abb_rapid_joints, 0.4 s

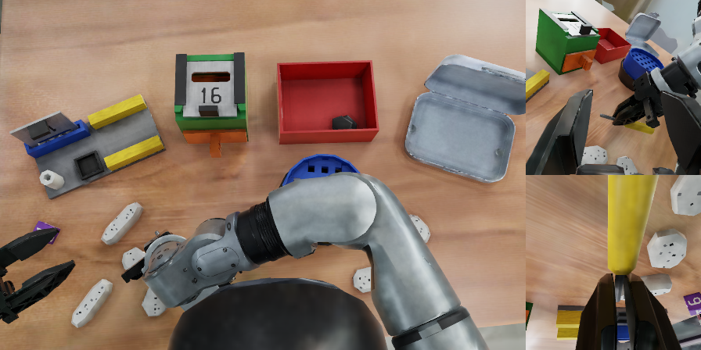R joints -106 2 91 7 -33 -11 65, 177 149 52, 25 24 -94, -58 81 5, 6. L joints 39 63 47 -6 -72 20 -80, 166 248 176, 53 -83 -16, -74 -54 40, 50. Camera 113 16 689, 25 -1 -97, -4 -100 0
T_ROB_R: MoveAbsJ [-105.9,1.9,91.0,6.5,-33.3,-10.6,64.5], vmax, fine, tool0;
T_ROB_R: g_MoveTo 5.5;
T_ROB_L: MoveAbsJ [38.9,63.0,46.8,-5.8,-72.1,20.1,-79.8], vmax, fine, tool0;
T_ROB_L: g_MoveTo 50.0;

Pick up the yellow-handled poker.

T_ROB_R: MoveAbsJ [-99.7,-3.7,84.5,-0.3,-27.9,0.8,67.5], vmax, fine, tool0;
T_ROB_R: g_MoveTo 0.0;
T_ROB_L: g_MoveTo 49.7;
